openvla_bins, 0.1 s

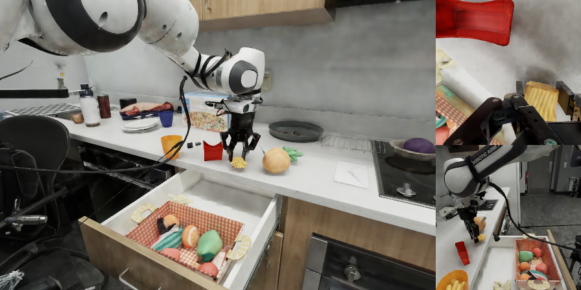R 66 45 784, -10 94 34, 97 1 26, 43. Camera 551, -1 -93 -36

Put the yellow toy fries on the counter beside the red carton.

128 130 129 128 128 127 7
